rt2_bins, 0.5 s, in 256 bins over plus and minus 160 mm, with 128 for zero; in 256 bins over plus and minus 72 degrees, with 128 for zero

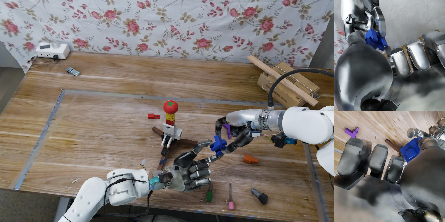R 427 -175 217, -27 55 -79, -96 -18 21, 35, tips 30 -137 246, 29 -184 246, 29 -143 144, 51 -138 138, 63 -148 117. L 409 -155 211, 27 -75 61, -3 -64 -77, 58, tips -50 137 232, -48 206 231, -14 157 133, 6 159 130, 23 168 117. Camera 36 -36 891, 60 4 -80, 6 -100 0

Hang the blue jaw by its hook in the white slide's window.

0 128 128 128 128 128 128 255 128 128 128 128 128 128 128 128 128 128 128 128 128 128 128 132 125 130 128 128 128 253 132 135 127 131 120 127 128 128 128 128 128 128 128 128 128
